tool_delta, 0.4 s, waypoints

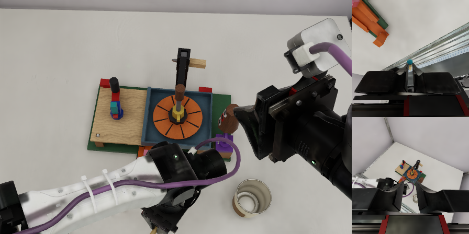R 118 411 223, -49 35 80, 85 2 52, 37. L -2 767 131, 0 100 -3, 81 -2 -58, 11. Camera 863, 4 90 44, 100 -4 0

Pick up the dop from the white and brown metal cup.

R503496496503501500498 L539517465469515469489
